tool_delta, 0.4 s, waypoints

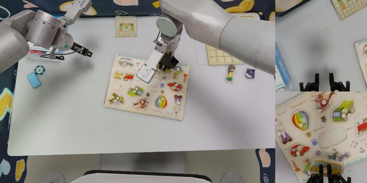R 82 769 313, -2 99 -14, -83 6 55, 8. L -210 756 371, 13 96 26, 90 0 -44, 22. Camera 839, -1 96 28, 100 1 0

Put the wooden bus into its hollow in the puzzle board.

R537507514506496467492 L500500500500500500501
